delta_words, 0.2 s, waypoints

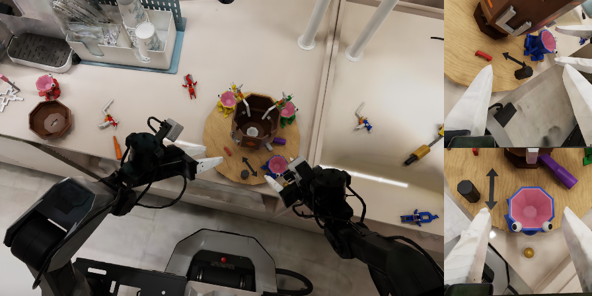R 148 845 187, -45 64 63, 81 0 58, 65. L -32 796 214, 83 44 33, 55 -64 -53, 69. Camera 935, 0 96 28, 100 0 0

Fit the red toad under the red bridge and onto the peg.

R right 36 up 22 near 23 tipnear 1 cw 5 open 1 L left 70 down 2 away 35 tipnear 2 ccw 9 tipleft 6 open 1
